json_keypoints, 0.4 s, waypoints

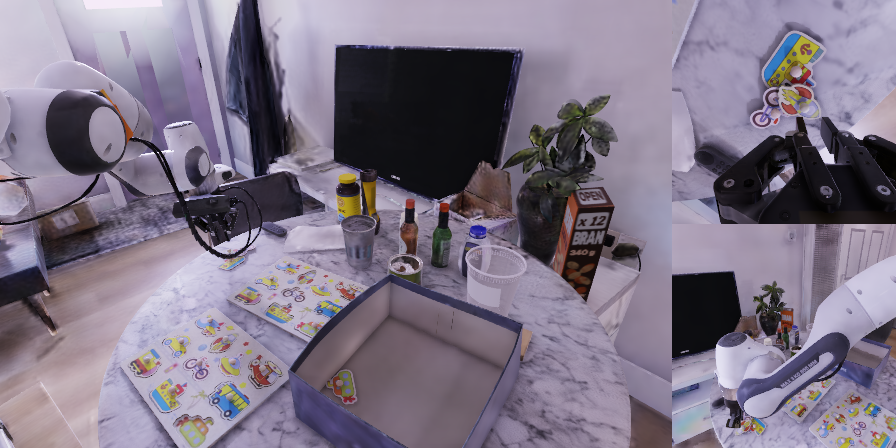R 647 461 59, 15 2 -99, -65 76 -8, 23. Camera 147 -421 599, 66 58 -48, 64 -77 -6
{"arm": {"points": [629.2, 458.1, 177.2, 660.8, 444.5, 60.3, 633.2, 476.9, 56.8]}}

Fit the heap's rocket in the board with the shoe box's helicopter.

{"arm": {"points": [635.7, 463.3, 187.1, 669.4, 447.3, 71.0, 640.8, 479.2, 66.3]}}
